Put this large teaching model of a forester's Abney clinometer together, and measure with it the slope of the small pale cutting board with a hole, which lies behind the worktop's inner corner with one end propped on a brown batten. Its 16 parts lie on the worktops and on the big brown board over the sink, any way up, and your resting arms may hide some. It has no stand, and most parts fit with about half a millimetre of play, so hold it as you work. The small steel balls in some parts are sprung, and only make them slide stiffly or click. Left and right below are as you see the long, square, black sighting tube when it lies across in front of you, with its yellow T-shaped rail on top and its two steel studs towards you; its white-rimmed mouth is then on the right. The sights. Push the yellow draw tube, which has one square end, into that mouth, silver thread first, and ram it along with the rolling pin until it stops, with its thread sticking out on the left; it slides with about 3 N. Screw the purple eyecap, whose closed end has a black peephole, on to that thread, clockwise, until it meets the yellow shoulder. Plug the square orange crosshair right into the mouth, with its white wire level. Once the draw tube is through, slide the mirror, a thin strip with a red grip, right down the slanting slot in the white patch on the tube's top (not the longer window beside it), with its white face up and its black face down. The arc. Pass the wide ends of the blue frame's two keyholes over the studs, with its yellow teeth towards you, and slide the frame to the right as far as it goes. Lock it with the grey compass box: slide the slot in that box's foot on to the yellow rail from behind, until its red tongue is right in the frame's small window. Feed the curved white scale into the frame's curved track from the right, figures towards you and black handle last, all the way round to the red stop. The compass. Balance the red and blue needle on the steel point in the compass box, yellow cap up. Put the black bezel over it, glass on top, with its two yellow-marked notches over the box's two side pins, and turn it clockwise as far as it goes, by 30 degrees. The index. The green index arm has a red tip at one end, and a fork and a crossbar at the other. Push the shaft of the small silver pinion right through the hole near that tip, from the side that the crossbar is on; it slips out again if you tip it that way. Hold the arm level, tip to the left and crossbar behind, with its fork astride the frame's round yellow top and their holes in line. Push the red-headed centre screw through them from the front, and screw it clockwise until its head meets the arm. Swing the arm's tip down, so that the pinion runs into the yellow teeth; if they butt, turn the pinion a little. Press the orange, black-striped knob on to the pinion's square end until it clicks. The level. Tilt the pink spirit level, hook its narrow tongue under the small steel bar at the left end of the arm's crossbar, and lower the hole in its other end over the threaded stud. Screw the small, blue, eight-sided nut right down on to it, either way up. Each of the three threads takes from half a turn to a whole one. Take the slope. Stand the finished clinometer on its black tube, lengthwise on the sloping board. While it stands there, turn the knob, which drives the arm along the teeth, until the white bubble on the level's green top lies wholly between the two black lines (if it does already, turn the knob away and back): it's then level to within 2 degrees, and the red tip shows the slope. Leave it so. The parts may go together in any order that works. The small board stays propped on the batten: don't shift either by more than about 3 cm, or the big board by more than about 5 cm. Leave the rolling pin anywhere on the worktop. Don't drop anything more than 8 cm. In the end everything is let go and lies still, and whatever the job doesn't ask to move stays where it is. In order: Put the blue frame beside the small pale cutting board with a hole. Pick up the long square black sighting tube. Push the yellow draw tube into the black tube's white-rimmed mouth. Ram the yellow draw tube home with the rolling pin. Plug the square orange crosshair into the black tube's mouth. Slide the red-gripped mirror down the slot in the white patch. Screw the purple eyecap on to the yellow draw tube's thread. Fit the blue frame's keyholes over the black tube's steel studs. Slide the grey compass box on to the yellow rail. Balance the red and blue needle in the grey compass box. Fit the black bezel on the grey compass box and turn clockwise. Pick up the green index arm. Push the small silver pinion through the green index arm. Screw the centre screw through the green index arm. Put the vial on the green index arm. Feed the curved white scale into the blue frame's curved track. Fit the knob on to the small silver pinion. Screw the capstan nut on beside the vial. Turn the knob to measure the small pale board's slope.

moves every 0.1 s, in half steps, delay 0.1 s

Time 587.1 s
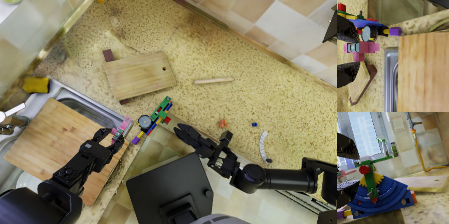C576 R530668270420500560485596478041e656629215 L474664263528581552412500547036e422594161

L554458552505508496490
L531468536506504499490
L532468534506504499490
L542466538503506499490
